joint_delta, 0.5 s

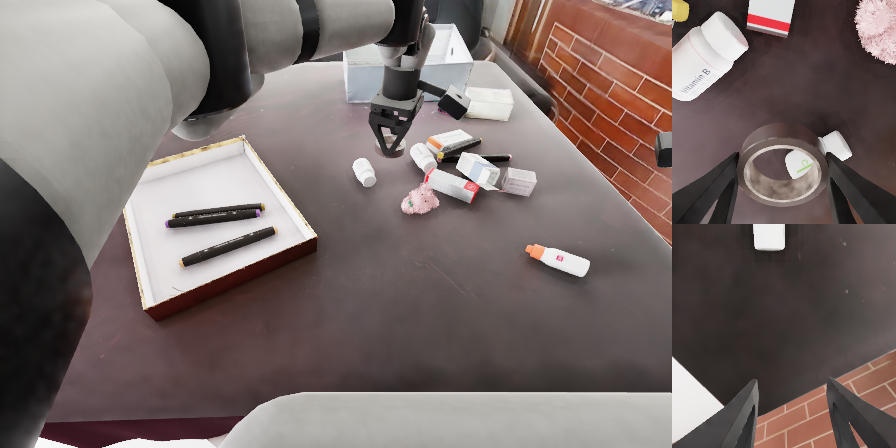R joints -80 106 -72 -129 17 42 -71, 324 -376 112, 3 4 -100, 87 -50 0, 43. L joints -83 3 -68 -57 -3 21 -83, 589 -42 74, 0 -1 -100, -92 40 0, 54. Torso joints 400. Base. Camera 65 59 399, 70 0 -72, 0 -100 0

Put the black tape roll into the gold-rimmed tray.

R500500500500500500500501 L481706445360566475532459 B500500500
